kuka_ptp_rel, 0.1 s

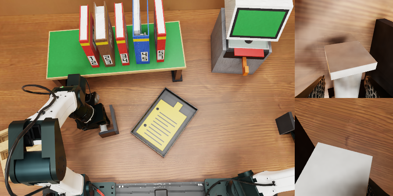R joints -73 118 60 -40 -55 -100, 217 -498 34, 76 31 -57, 38 -93 -1, 47. L joints 1 99 50 -47 19 -9, 241 202 32, -10 -32 -94, 21 -93 30, 43. Camera 16 22 931, 34 1 -94, -3 -100 -2

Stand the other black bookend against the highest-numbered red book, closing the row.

R: GRIP(41.9)
L: GRIP(38.5)
